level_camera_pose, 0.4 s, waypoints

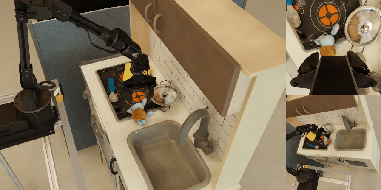R -8 612 618, 10 99 3, 99 -10 10, 56. Camera 775, 0 71 71, 100 0 0
R498653405510599503599490510056

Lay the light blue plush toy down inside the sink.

R496663401501600500600499500056
